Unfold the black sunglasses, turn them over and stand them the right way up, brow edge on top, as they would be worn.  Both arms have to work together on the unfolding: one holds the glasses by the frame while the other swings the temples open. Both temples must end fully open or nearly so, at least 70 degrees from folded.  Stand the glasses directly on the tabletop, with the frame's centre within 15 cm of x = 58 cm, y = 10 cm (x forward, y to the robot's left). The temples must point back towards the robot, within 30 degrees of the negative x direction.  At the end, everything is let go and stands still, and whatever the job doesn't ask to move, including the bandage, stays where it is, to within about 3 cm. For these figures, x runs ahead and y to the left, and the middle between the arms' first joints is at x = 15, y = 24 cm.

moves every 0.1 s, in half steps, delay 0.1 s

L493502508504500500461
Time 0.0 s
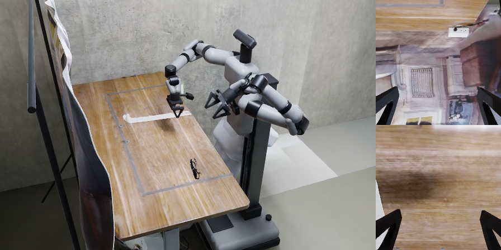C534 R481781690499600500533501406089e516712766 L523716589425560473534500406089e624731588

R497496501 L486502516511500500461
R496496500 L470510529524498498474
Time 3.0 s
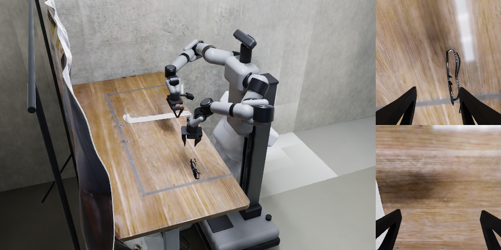C534 R481781690499600500533501406089e516712766 L502781612489599504599511509048e578703569

L510520491496488492500e473476505
L510520495498492493500e471472504
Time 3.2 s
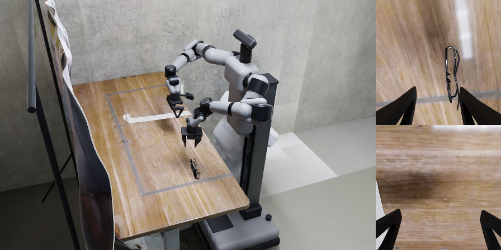C534 R481781690499600500533501406089e516712766 L504784612494600503599506513048e576702569

L502508490495494496500
L496502492496494499500
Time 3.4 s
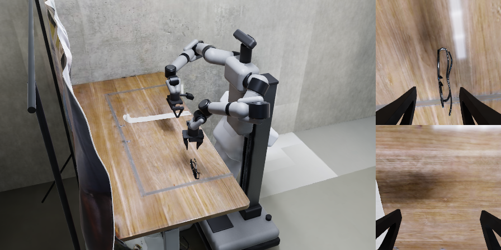C534 R481781690499600500533501406089e516712766 L505785612496600502599504514048e574700570

L502508494499494497500
L503510492499494497500e481478506
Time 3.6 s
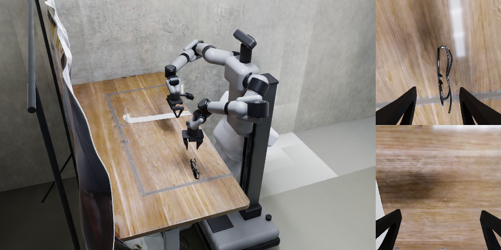C534 R481781690499600500533501406089e516712766 L505786611497600501599503516048e572699570

L503512492497492497500e476472506
L498502493496496499500
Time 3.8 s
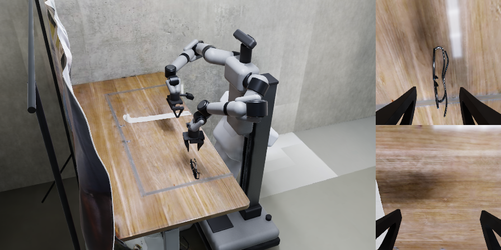C534 R481781690499600500533501406089e516712766 L508789611500600501598499519048e571698570

L492494493
L492496493
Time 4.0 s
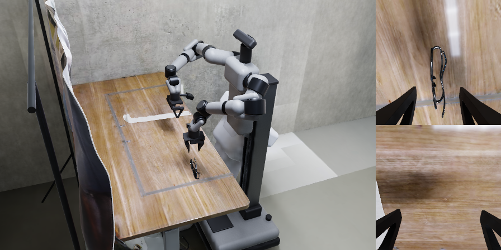C534 R481781690499600500533501406089e516712766 L507789611500600501598500518048e570697571

L493496495
L493496495
L493496495
L493496495
L495496496
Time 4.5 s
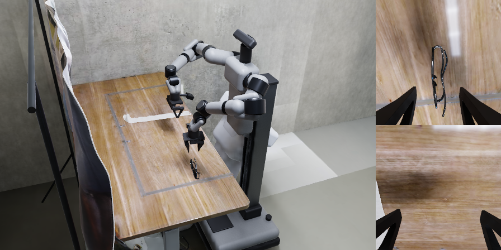C534 R481781690499600500533501406089e516712766 L507788611500600501598500519048e570697571

L497498497
hold
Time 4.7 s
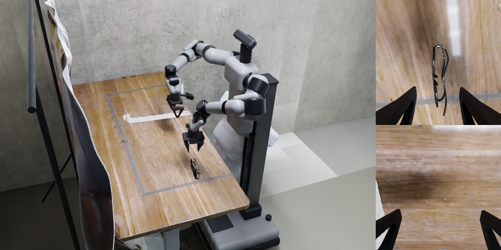C534 R481781690499600500533501406089e516712766 L507788610500600500598500519048e570697571

hold
hold
R499500497498504495500 L498504499500498500472
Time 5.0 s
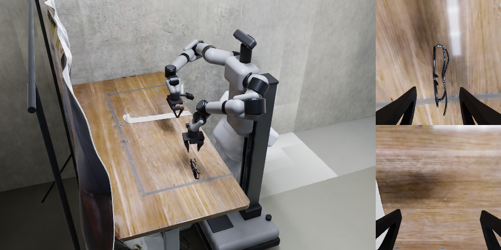C534 R481781690499600500533501406089e516712766 L507788610499600500598501519048e570697571

R498500493496506492500 L498508499500498500472
R494500487492514482500 L498516499500498500483
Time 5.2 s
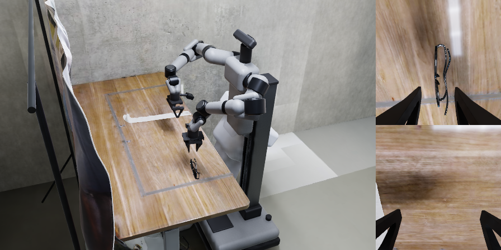C534 R481781690501600499531499405089e515713766 L505788610498600500598502520019e569697571

R495498479488518474500 L501526503e476488508
R492498476487522472500e485504484 L500532500e469486510
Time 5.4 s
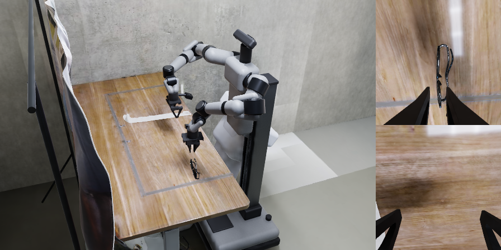C534 R481781688510599495524493403089e514714765 L506791610498600500598502521018e568696571

R493496472486522474500e483500483 L499530502
R492494482491514484500 L493514502
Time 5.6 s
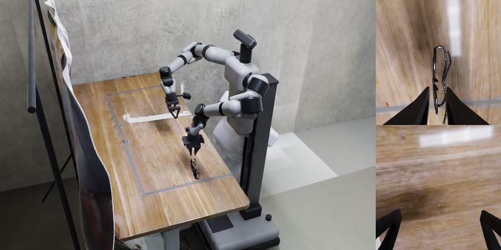C534 R481782686520598491516487402089e513715763 L505793609498600499598502520019e565696572

R491494479489514483500 L499520502
R494496475486520474500 L501530503e471490510
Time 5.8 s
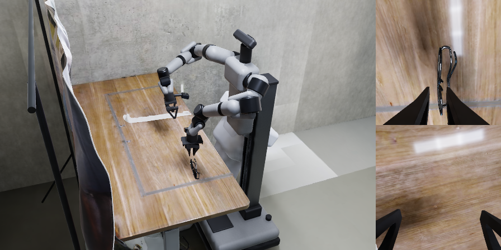C534 R480780684523596486511483402089e512715762 L505794609498600500598502521019e564696572

R498500482492514482500 L501524503e469480514
R497500484492514482500 L502518505
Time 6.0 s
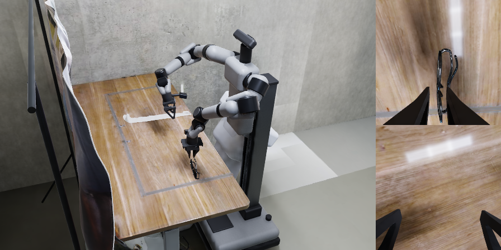C534 R479780682530593480503478402089e511717761 L506799609500600500598500521019e562695573

R496498477488518474500 L490514503
R493500474486524467500e487506483 L499524502
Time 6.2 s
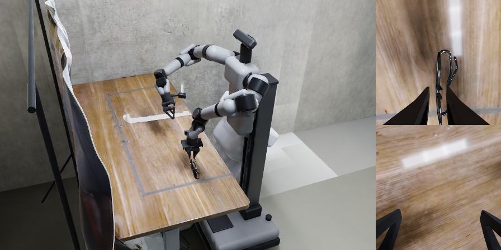C534 R479780680536590474495474404089e511718760 L504799609498600499598502521019e560695574

R493498472488524470500e487504483 L504528506e472494513
R490492471485524471500 L503526503e469490514
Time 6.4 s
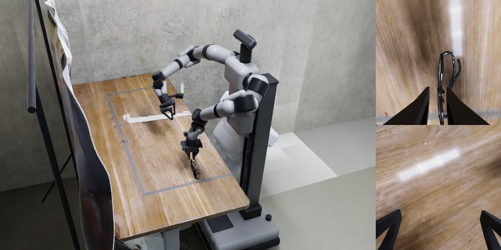C534 R479781678545584469485472405089e510719759 L505802609498600500598501521019e558695575

R488490470483524470500 L503522503
R491496473485524471500 L497518503
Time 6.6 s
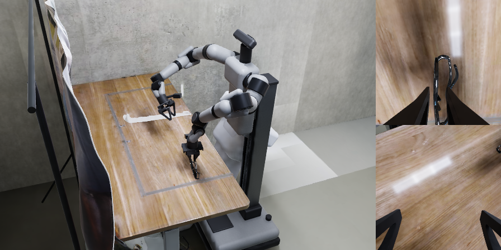C534 R477779675549577459474468409089e509720758 L505804609499600499598501520019e556695576

R491498471486524469500 L500522504
R493500472486524469500 L504520508e479498509
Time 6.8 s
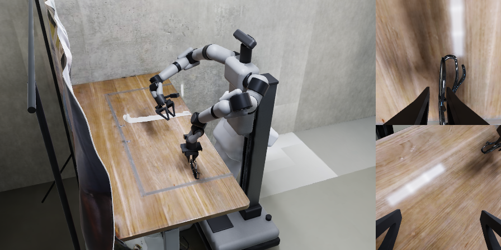C534 R476778672553570452463467413089e509722757 L504805609499600500598502521019e555695576

R493500472486524469500e496516488 L502514505e479492511
R493498472486524469500e496514488 L503506503501500498481
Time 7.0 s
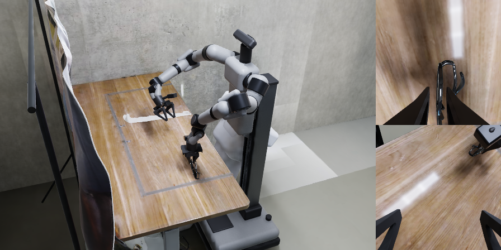C534 R476778670556561444453467418089e508724756 L505808609500600500598500520019e553695577

R493500474486524469500 L499498502500500500481
R490494471484524468500 L501500503500500500493
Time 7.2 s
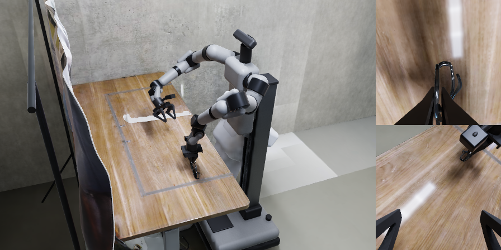C534 R475777667557552436443469424089e508726755 L505808609499600500598501521007e553695577

R491498471485524467500 L501500503500500500494
R493504474486524467500 L502500505501500498494
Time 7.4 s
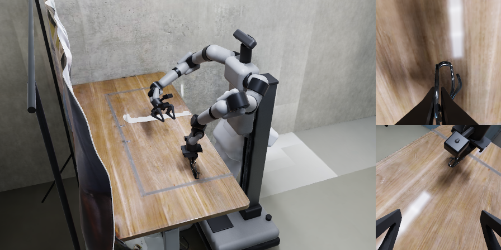C534 R474776664556542429434472430089e509728754 L505808609499600500598501521007e552695577

R495502473486524469500 L503500503e491490507
R494502475486524469500 Le492490505
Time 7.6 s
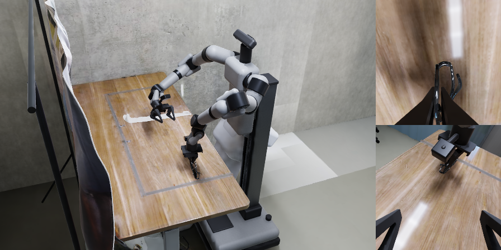C534 R473776662554533423426476438089e509730754 L505808610500600500598500521007e552694577

R494502475486522467500
R495504483492514480500
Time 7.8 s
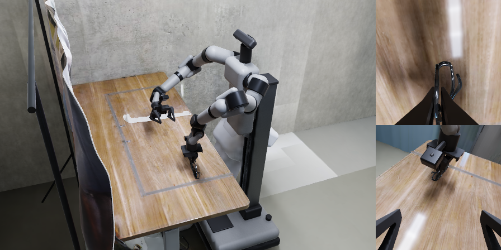C534 R472776660552526418420479443089e510732753 L505807609500600500598500521007e551694578

R497504484492514482500 L500496500
R494500483489518477500 L500490500
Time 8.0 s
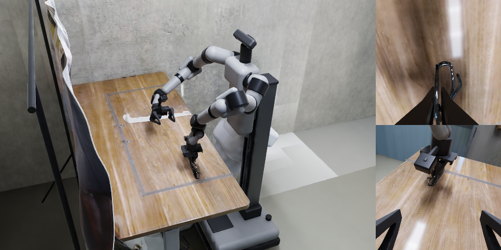C534 R471775658548519415416484449089e511734753 L505807609500600500598500521007e551693578

R498502482491514478500 L499488502
R501506485494510483500 L500486500
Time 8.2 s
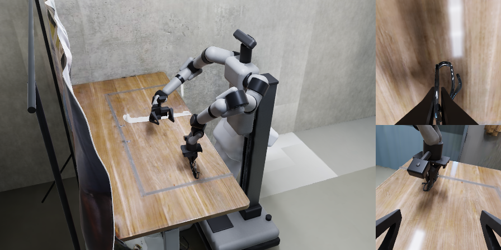C534 R471775657545513412413488453089e511735753 L504807609499600499598501521007e552693578

R497500486492510486500 L504486501
R498502489494510487500 L506484502
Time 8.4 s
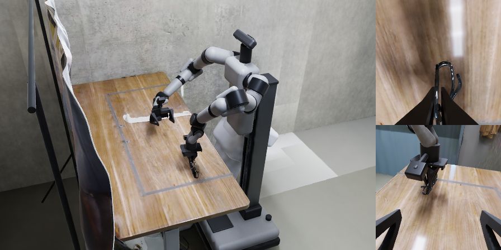C534 R471775655542508410410491457089e512736753 L504805609498600499598502521007e552692578

R500504489495510485500 L506486502
R499502491496508488500 L505488504
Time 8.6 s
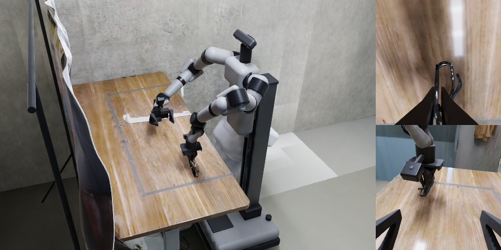C534 R470776655539505408408495460089e512737753 L504804609498600499598502521007e552691578

R501500492496506492500 L505488504
R501500492498504495500 L505488504
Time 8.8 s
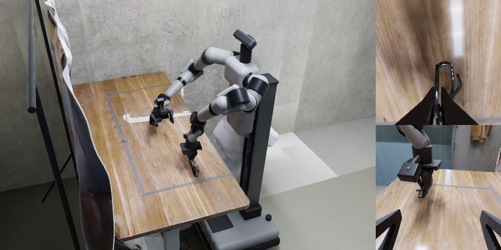C534 R470775654538503407407496462089e512737753 L504803609498600499598502521007e553690578

R503502492498502495500 L506488502
R504502495498502495500 L506488502
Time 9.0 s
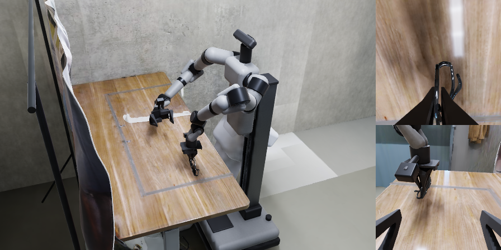C534 R470775654537502407407497463089e513738752 L504802609498600499598502521007e553689578

R502502494498502493500 L506488502
R501502496498504493500 L506490502
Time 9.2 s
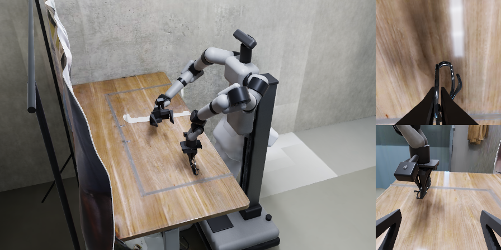C534 R470775653537501407407498463089e513738752 L504801609498600500598502520007e554689578

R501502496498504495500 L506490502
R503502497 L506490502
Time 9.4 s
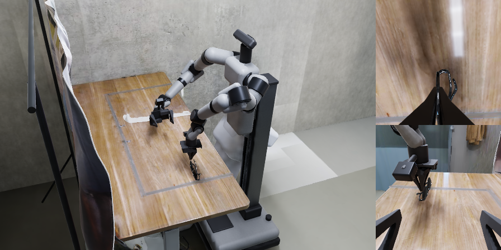C534 R470775653535500407407499465089e513738752 L503800609498600500598502521000e554688578

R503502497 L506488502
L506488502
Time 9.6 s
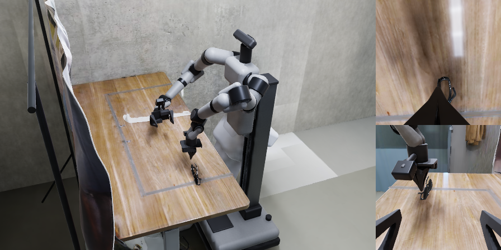C534 R470775653535500406406499465089e513738752 L504799609498600500598502521000e554687578

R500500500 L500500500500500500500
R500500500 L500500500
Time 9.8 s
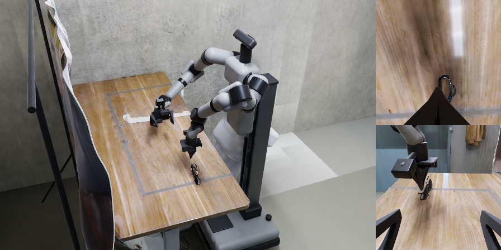C534 R470775653535500406406500465089e513738752 L503798609498600500598502520000e555687578

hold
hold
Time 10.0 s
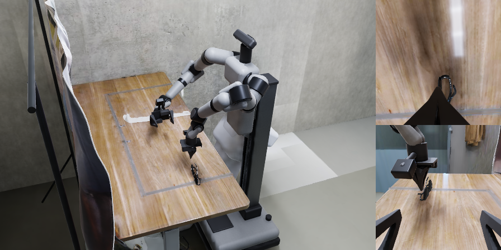C534 R470775653535500406406500465089e513738752 L503798609498600500598502520000e555687578

L503492491500500500540
L508484479500500500540
L513470460501500498540
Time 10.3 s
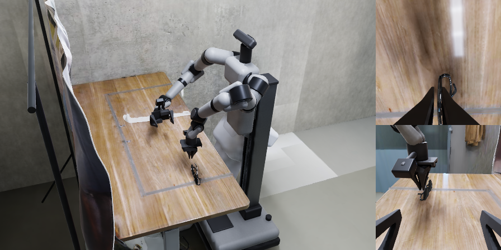C534 R470775653535500406406500465089e513738752 L504797607498600499598502521028e556686577

L514458452501502498521
L507460458500502500508
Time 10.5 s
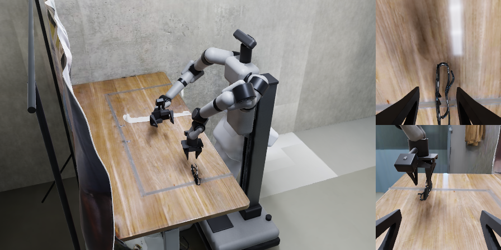C534 R470775653535500406406500465089e513738752 L506794601499600499598501521047e560682576

L503468474
L504486489
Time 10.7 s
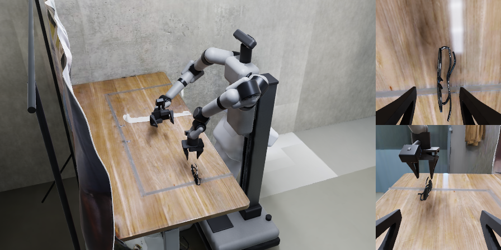C534 R470775653535500406406500465089e513738752 L505790598498600499598502521048e563680576

L506496500
L505500504
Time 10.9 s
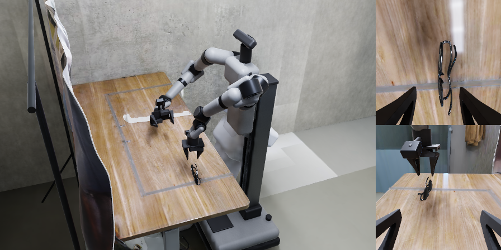C534 R470775653535500406406500465089e513738752 L506790597498600499598502521048e564679576

L505500504
L505502504
L505502504
L503500503
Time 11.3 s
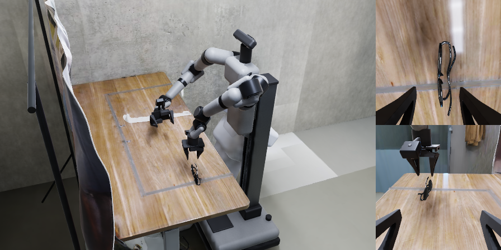C534 R470775653535500406406500465089e513738752 L506790598498600499598502521048e564679576

hold
hold
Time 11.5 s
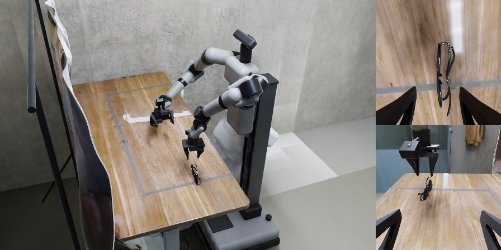C534 R470775653535500406406500465089e513738752 L506790598499600499598502520048e564679576

hold
L499510502501500498471
